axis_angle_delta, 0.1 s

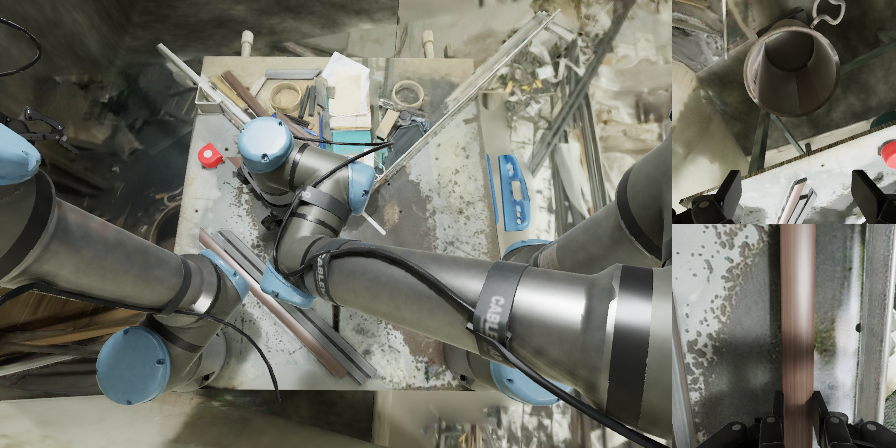R 293 92 63, 0 0 -100, 70 -71 0, 24. L 360 554 170, -20 -37 -91, 88 -47 0, 88. Camera 69 -7 744, 29 1 -96, 0 -100 -1

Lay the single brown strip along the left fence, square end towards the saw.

right position: 6.1 2.9 -0.3; gripper: 0.0
left gripper: 8.7
